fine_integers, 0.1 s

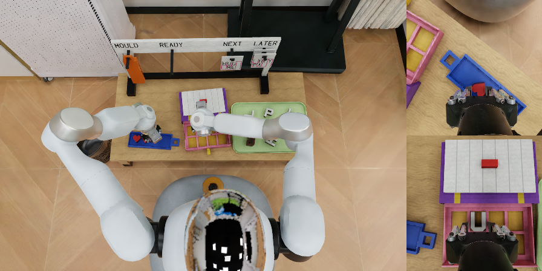R 475 52 246, 20 3 -98, 11 -99 -1, 45. L 427 276 240, 0 0 -100, -61 80 0, 33. Camera 32 32 1584, 29 1 -96, 0 -100 -1
47486,5197,24637,-31045,-1639,-3098,4537,42726,27583,24031,10026,-29748,-13,3261

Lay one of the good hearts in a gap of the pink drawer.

47478,5196,24635,-31046,-1648,-3093,5248,42698,27582,24033,10033,-29755,-14,2230
